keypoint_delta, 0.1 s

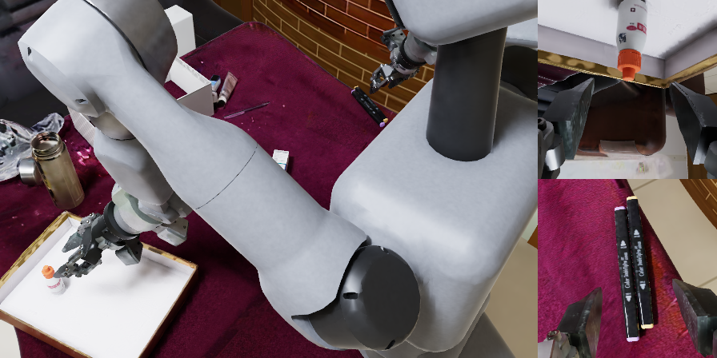R 270 811 1038, -20 88 43, 91 0 41, 52. L -364 804 539, -73 68 2, -2 0 -100, 53. Camera 899, 0 74 68, 100 0 0

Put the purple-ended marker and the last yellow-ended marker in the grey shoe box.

R494527515495500497503500500 L500500500500500496500500505
